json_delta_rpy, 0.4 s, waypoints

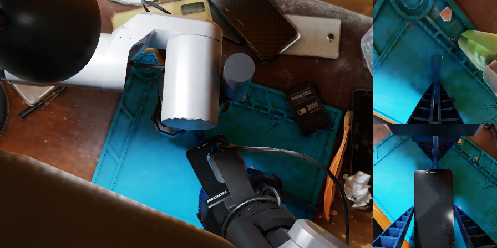R 230 -88 40, 32 38 -87, 77 -64 0, 70. L 307 -4 20, 0 0 -100, 75 -66 0, 6. Camera 149 -54 893, 17 7 -98, 38 -92 0

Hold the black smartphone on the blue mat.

{"right": {"position": {"x": -17.1, "y": 65.7, "z": -1.5}, "rotation": {"roll": -3.1, "pitch": 2.8, "yaw": 6.5}, "grip": 0.55}, "left": {"position": {"x": 12.1, "y": 12.5, "z": 3.2}, "rotation": {"roll": -1.0, "pitch": 0.6, "yaw": -8.7}, "grip": 0.00}}
